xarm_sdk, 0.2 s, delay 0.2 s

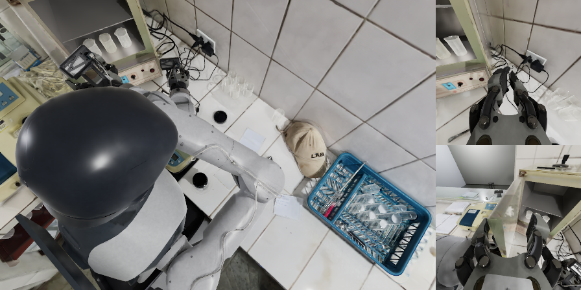R 166 302 519, -15 99 -4, 99 15 0, 83. L 474 325 240, 64 76 -9, 77 -64 0, 0. Camera 123 -211 1016, 24 22 -94, 67 -74 0
right.set_servo_cartesian([166.2, 302.4, 518.7, 177.2, -87.7, 101.4])
right.set_gripper_position(582)
left.set_servo_cartesian([473.5, 325.1, 240.5, 178.7, -85.0, 51.2])
left.set_gripper_position(0)

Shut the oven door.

right.set_servo_cartesian([230.6, 301.5, 519.4, 174.5, -87.9, 99.8])
right.set_gripper_position(579)
left.set_servo_cartesian([473.5, 325.1, 240.6, 178.4, -85.0, 51.6])
